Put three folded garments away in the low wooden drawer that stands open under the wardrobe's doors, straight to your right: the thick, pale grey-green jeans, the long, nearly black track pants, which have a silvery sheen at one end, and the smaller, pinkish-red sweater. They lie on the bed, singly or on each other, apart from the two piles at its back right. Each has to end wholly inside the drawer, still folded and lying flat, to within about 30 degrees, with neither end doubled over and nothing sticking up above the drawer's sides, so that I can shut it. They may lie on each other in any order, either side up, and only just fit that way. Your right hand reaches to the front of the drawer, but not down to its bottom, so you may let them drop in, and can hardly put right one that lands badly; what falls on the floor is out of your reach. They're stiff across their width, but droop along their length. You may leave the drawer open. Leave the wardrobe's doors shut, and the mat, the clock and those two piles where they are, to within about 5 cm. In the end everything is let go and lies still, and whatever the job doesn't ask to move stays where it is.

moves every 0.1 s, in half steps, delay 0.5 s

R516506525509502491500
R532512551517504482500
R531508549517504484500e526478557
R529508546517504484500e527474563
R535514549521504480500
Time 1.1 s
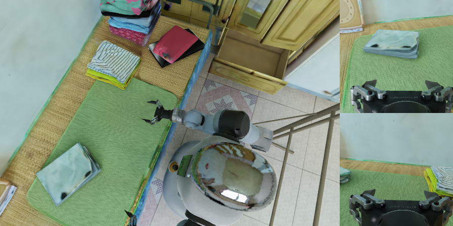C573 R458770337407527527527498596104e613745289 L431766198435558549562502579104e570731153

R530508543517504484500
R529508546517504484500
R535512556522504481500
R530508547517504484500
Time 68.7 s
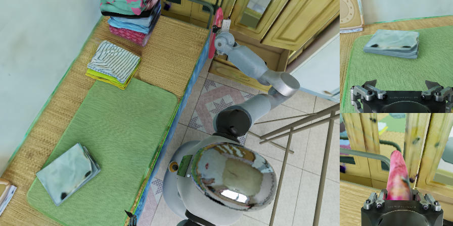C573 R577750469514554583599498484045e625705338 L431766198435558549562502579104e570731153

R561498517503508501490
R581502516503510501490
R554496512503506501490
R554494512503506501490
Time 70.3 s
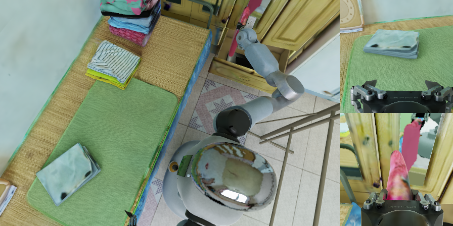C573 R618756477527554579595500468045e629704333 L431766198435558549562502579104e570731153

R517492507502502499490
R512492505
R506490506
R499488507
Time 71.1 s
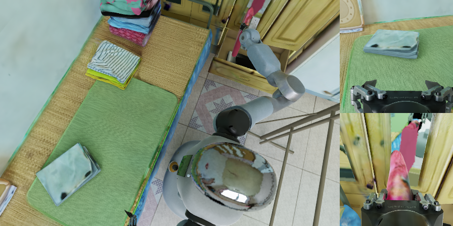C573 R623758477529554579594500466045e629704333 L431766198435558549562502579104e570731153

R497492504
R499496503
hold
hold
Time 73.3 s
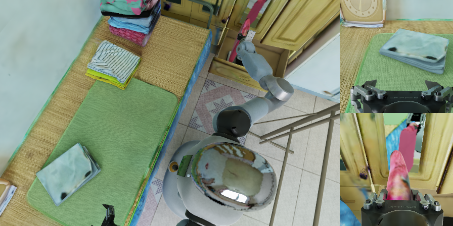C573 R627786479528552580593505465045e623715335 L400772203428562532540499592104e531733130

R515550490499502503490 L452508512501492497500e436506507
R525550487502500504490 L438512511500486496500e419506514
R533564478500500504490 L424510511499484498500
R525546482 L454508511500492500500
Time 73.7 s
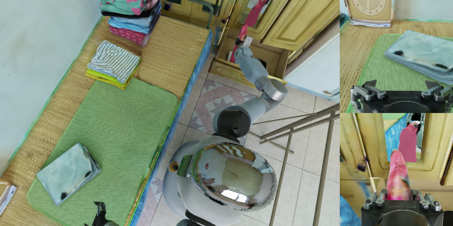C573 R628798479527553581593506465045e619720336 L389774204427563525532499595104e516736130

R529530482500502504490 L454510511501490497500e442500515
R535528481501500506490 L439512510500486496500e426500524
R555538468499502507490 L424510511499486498500
R540530474 L453508509499490498500
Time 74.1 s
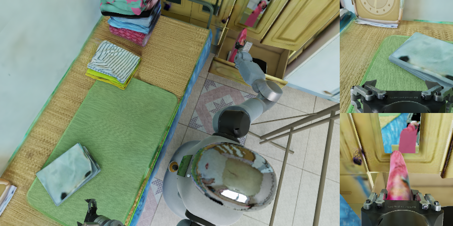C573 R631808477525553581593509465045e617724337 L378776207426565519523499597104e503739134

R535528477497502504490 L455510508499490498500
R539534475499500507490 L438510511501486497500e432492530
R556542465499502507490 L425514513500484496500e420486536
R541534471497504504490 L450504504497492499500
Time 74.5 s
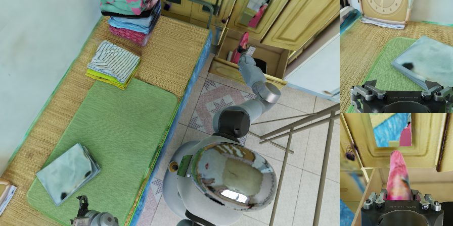C573 R638813474523552582593513466045e616726335 L367779209426566513515498599104e491741140

R534532475497504504490 L455508508499490498500
R532536476499500507490 L441514509498486496500e441492543
R550544466499502507490 L426512515501484497500e427484550
R536534474 L452504503499490498500
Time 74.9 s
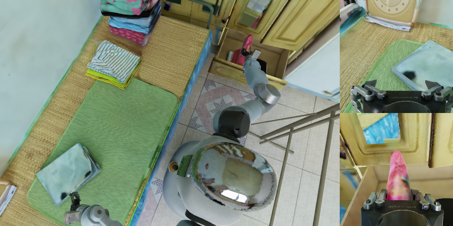C573 R646817470521552583593516466045e616727334 L356781210427568505506498600104e480743148

R532532476497502504490 L454510507499490498500
R533534478499500507490 L439514510498486496500e444482548
R551544468498504505490 L428514514500484496500e432474559
R539534472 L451504501499490498500
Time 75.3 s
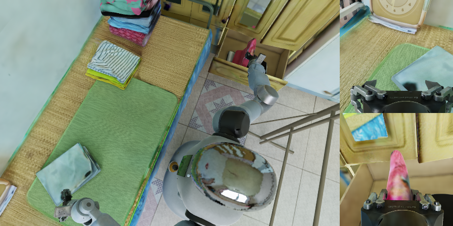C573 R654822466520552583592520465045e613729335 L345783212427569499497498600104e469742156

R523520479496504502534 L454508502499490498500
R508512489498500501534 L440514507498486496500
R499508498498498501530 L429512515501484497500e440464578
R499508498498498501512 L454506504501488497500e458468541
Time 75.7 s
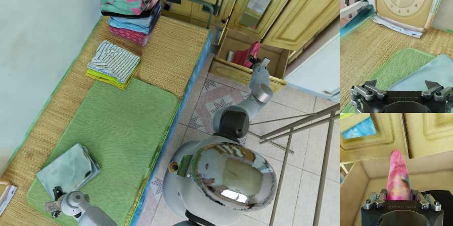C573 R660827464518552583591523466045e607732340 L334785215429570493489499599104e460740165

R500500491 L452508496498488496500
R503490485 L439512505498486496500
R508484477e589494407 L429512515498484496500
R491488484e556494438 L455506501499488498500
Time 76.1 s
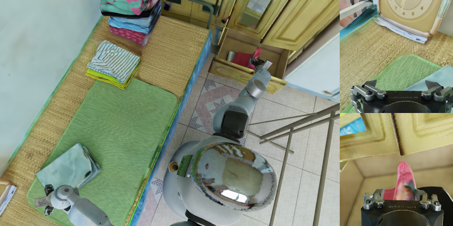C573 R663828461520553583590523464076e602732345 L323788217431572488480498598104e451735177

R484474495 L485502490499494498500
R491474484 L500504487
R497466465 L500500496
R488454465
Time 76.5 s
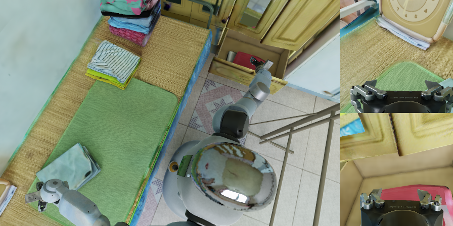C573 R665828457521554581590522463077e609731339 L312790219434573481472499596104e443729189

R479442466
R475442466
R477450469
R482470483
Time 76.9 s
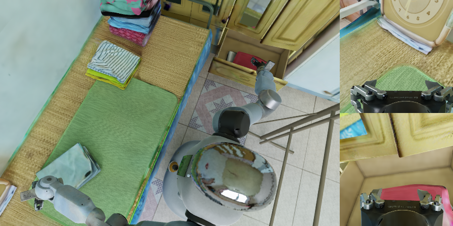C573 R664822455520554582590522463077e620728326 L310790218435573479470500595104e440725195

R487476484 Le495490491
R491476480 Le494490492
R495478478 L496496497
R493482483
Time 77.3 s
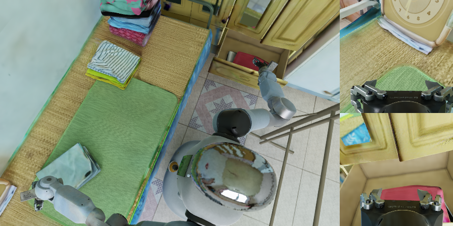C573 R661811448520553582591522464077e629722313 L310790218435573479470500595104e440725195

R495486487 L502502504
R498488488
R501492488
R499492489
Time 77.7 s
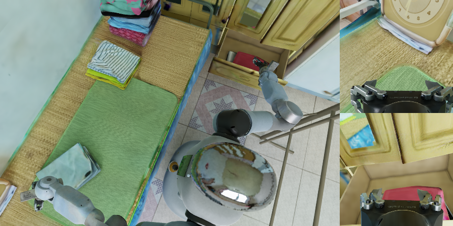C573 R659806445519553582591522464077e632718307 L310790218435573479470500595104e439724194

R501492488
R501492488
R502496490
R502500495
